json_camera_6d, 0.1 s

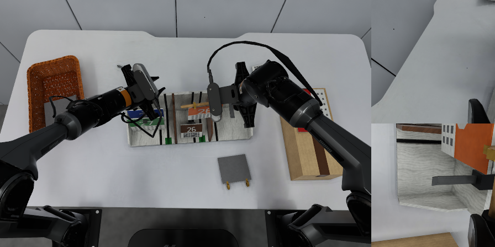R 138 -65 708, -4 5 100, -14 -99 4, 16. L -80 -110 752, 57 -41 72, 49 87 11, 28. Camera 877, 1 -37 -93
{"right": {"position": [0.138, -0.065, 0.708], "rotation": [-0.990, 0.133, -0.049, -0.136, -0.990, 0.043], "gripper": 0.016}, "left": {"position": [-0.080, -0.110, 0.752], "rotation": [0.665, -0.289, -0.688, 0.487, 0.867, 0.106], "gripper": 0.028}}

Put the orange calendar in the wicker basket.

{"right": {"position": [0.148, -0.094, 0.695], "rotation": [-0.988, 0.144, -0.061, -0.142, -0.989, -0.025], "gripper": 0.000}, "left": {"position": [-0.056, -0.106, 0.744], "rotation": [0.569, -0.270, -0.777, 0.441, 0.897, 0.011], "gripper": 0.033}}
